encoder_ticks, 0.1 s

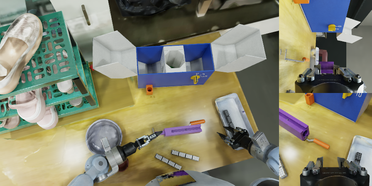R joints -140 44 60 129 34 -18 -12, 207 -315 96, 53 28 -80, 45 -89 -1, 38. L joints 58 -40 26 -100 -106 24 28, 264 -43 125, 22 -97 -9, 3 -9 100, 30. Camera 170 71 1178, 26 -7 -96, -26 -97 0
453,2544,2734,3515,2440,1848,1916,38,2713,1588,2339,916,843,2319,2372,30

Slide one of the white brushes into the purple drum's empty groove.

450,2513,2690,3529,2395,1868,1913,38,2713,1588,2339,916,843,2319,2372,0
